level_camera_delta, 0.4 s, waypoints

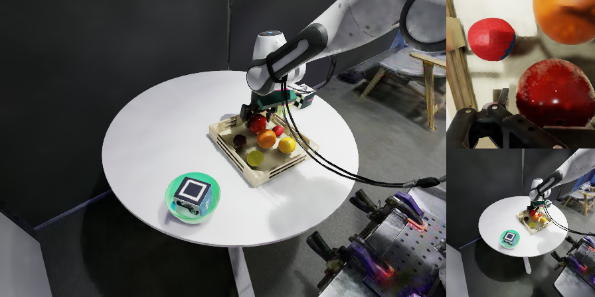R 143 585 733, 1 100 -1, -92 0 -40, 88. Camera 622, 1 70 71, 100 -1 0

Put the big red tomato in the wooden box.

R500422499500500500499
